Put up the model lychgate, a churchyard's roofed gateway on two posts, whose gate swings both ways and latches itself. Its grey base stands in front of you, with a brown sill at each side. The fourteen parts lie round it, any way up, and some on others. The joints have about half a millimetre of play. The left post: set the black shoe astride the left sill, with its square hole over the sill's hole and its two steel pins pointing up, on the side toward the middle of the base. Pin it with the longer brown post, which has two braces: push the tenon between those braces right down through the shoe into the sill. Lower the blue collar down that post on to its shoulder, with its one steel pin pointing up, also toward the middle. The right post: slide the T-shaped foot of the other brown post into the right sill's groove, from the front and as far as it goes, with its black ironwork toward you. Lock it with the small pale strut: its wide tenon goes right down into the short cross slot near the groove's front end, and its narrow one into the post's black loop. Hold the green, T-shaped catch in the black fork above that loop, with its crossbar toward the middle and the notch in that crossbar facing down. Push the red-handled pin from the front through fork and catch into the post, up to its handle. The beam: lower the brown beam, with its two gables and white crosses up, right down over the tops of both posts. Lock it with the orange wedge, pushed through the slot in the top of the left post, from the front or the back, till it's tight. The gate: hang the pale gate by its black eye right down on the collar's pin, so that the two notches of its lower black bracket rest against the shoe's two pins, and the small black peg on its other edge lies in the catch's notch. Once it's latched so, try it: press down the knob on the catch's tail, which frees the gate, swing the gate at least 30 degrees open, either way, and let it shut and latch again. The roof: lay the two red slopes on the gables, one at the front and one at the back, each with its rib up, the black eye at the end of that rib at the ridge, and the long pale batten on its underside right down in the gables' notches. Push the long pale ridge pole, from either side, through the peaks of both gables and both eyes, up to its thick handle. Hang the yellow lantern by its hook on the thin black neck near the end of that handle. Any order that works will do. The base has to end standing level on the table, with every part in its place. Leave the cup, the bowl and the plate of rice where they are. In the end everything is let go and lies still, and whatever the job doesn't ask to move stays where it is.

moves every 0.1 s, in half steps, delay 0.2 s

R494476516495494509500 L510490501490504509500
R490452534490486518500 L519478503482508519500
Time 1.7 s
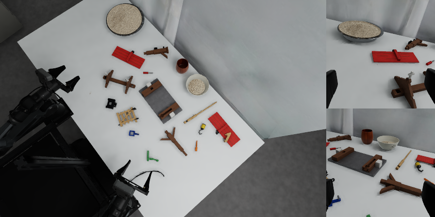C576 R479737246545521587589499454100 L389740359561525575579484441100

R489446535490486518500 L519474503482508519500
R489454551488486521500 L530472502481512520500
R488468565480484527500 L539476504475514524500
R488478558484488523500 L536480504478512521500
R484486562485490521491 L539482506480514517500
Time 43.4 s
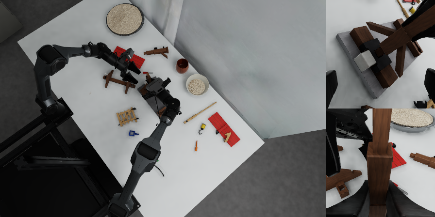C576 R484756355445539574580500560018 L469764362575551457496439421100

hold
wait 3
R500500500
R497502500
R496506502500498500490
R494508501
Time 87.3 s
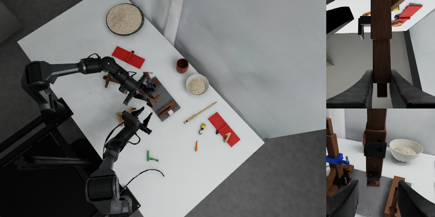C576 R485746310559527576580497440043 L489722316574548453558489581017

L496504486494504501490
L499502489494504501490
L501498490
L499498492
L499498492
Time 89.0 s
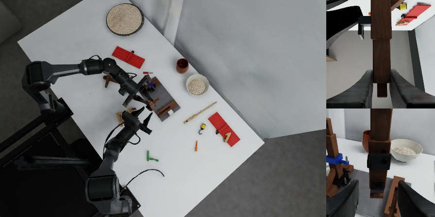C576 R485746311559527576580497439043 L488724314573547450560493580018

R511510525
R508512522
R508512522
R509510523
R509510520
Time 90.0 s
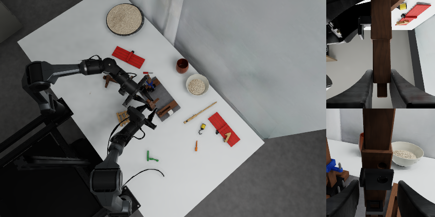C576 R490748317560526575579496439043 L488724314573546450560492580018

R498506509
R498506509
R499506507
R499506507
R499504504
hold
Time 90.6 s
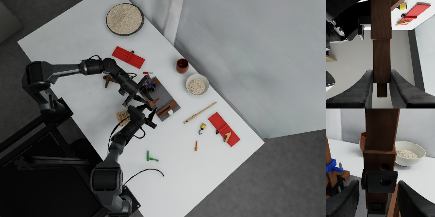C576 R491748318559527576579496439043 L488724314573546450560492580018

hold
hold
R500500500500500500460
R500500500500500500460
R500500500500500500472
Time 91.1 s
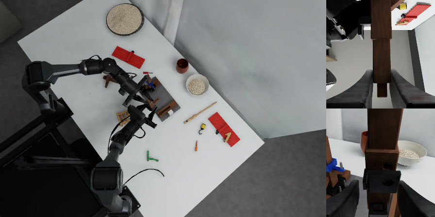C576 R490749318559527576579497439036 L488724314573546450560492580018

R500500500500500500479
R500500500500500500479
R500500500500500500479
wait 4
L500500500500500500517
L500500500500500500517
L500500500500500500513
hold
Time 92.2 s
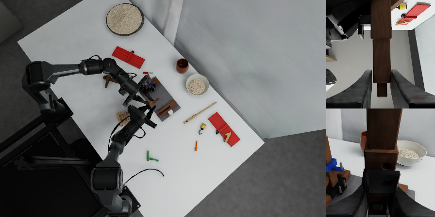C576 R490749318559527576579497439022 L488723314573546450560492580026

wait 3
L493496505
L488492511
L477486518
L468480523
R499524486499512504490 L462476523
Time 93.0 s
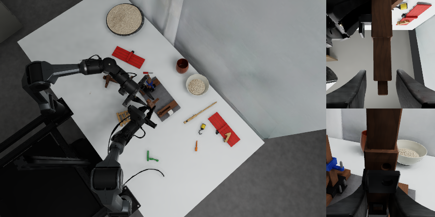C576 R490749318559528576579497439022 L488723314573546449560493580033

R495552472498524512490 L461478522
R497554469498526512490 L469486516
R500564466498528512490 L467488512514506496500
R504568464498528509490 L465486507523514491500
R503560469498526506490 L468486507525516489500
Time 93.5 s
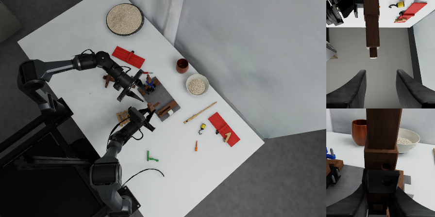C576 R490756314565532569573499432022 L483719319573545449560492580033

R514564477497524503490 L471494510530518486500
R523568485499522502490 L474500512536520485500
R518548491499514502490 L477506515541522482507
R509524492502508501490 L477512515542524483507
R507504495 L482514516544526482513
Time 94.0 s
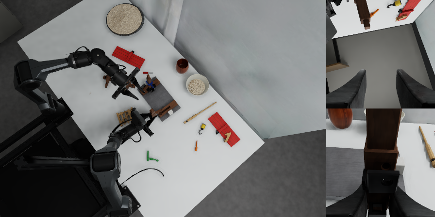C576 R492770310574535558562499422022 L478717320572548449567474569034

R507500495 L483518517544526482510
R507500495 L485520518544526482514
R505500494 L486522520542526483510
R504500495 L486526520544526485514
R503502497 L488528521544526485510
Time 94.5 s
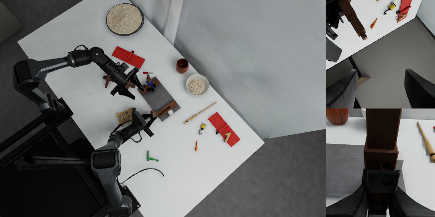C576 R492771310574535557561500420022 L476720323569553451572448546055

R503502497 L491532521543526486515
L492534522543526486511
L492536525543528486514
L494540526541528488510
L494542526541528488514
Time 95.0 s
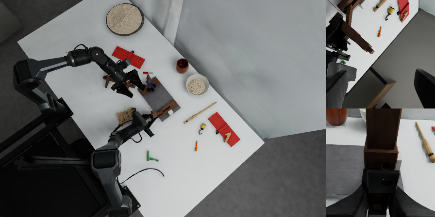C576 R493772309575535556560500420022 L474723326567558453571431515078

L495542527541528488510
L495542527541528488511
L498542530543528489507
L498542530543528489500
L499542533541530488500
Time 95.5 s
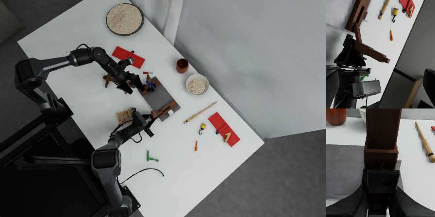C576 R493772309575535556560500420022 L473729330563563455563424481097

L499540533541530488500
L500540534540530489500
L499542533540530489500
L499542536540532489500
L501540537541532488500
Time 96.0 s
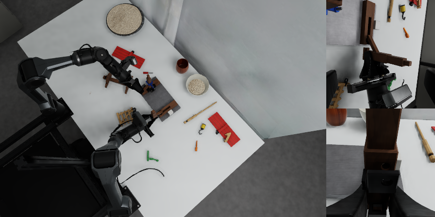C576 R493772309575535556560500420022 L473736334559569458548428450099

L498540537540532489500
L499540538539532488500
L498538537536530491500
L498532530528522495500
L498528527522516495500
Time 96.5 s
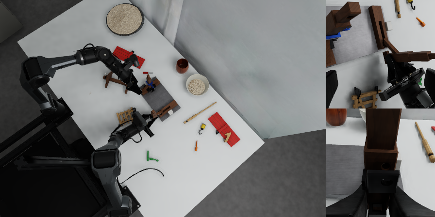C576 R493772309575535556560500420022 L473742339556574462527440425099

L501522527518512494500
L501520527517510496500
L500522526514510496500
L500522526514510496500
L500520526514510496500
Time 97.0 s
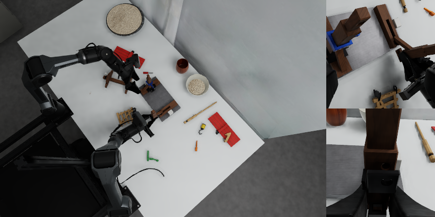C576 R493772309575535556560500420022 L473746343554576464515449415099

L501516521513506497500
L501510514508502499500
L501508511
L501508511
L501506511
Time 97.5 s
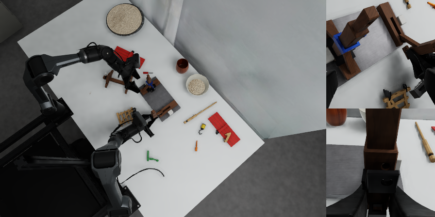C576 R493772309575535556560500420022 L472748345554577464509453412099

L501506511
L501506508
L501504506
hold
hold
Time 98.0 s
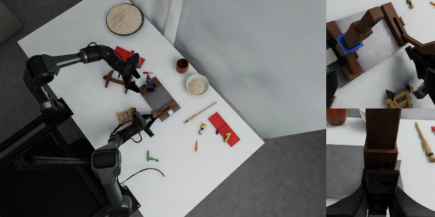C576 R493772309575535556560500420022 L473748346554577466509454411099

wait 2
R502500501
R506500502
R510500503
R511500506
R505506507
R498512509
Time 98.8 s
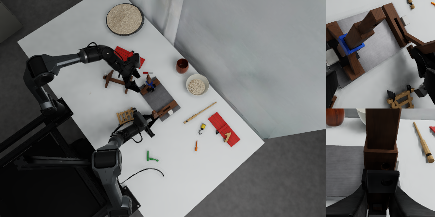C576 R494772309576535555559500419022 L473748346554577466509455411099

R495510509
R496506507
R497502510
R497502510
R498500509
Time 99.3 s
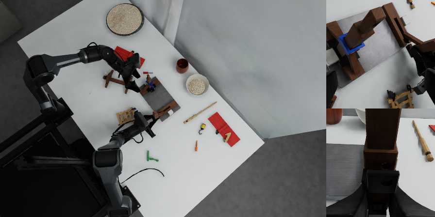C576 R495773309576535555559500419022 L473748346554577466509455411099

R498500509
R496500507
R499502504
R499502502
hold
hold
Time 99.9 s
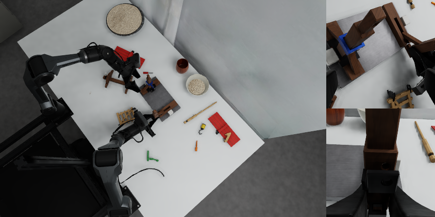C576 R495773310575535556560500420022 L473748346554577466509455411099

hold
R503500503
R506500505
R509500508
R509500508
R509500508
R512498507
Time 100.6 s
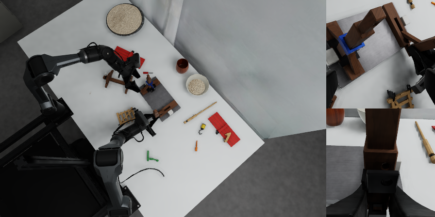C576 R496773311575535556559501420022 L473748346554577466509455411099

R508498506
R505498504
hold
hold
hold
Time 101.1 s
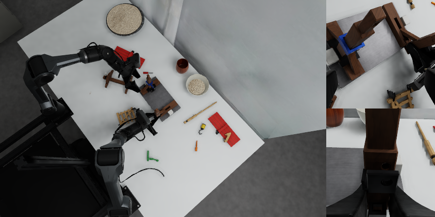C576 R497773312575535556559501420022 L473748346554577466509455411099

R506498502
R509496505
R512496507
R514496509
R514498509
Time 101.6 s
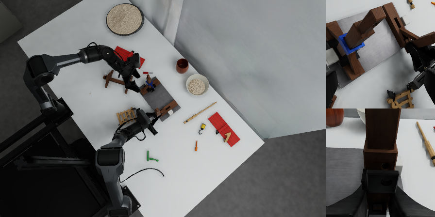C576 R498773312575536556560501420022 L473748346554577466509455411099

R515498510
R509498508
R505498504
hold
hold
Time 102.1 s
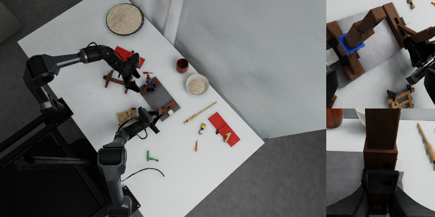C576 R500773314575536556560501420022 L473748346554577466509455411099

hold
R500498500500500500514
R500500500500500500509
R500500500500500500506
hold
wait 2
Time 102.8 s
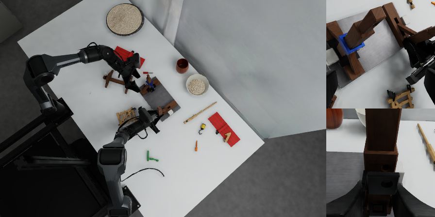C576 R500773314575535556560501420030 L473748346554577466509455411099

R491498495
R484496492
R473492483
R466488472
R463484466
R463484464
R473498473496502505470
R484514482494502508470
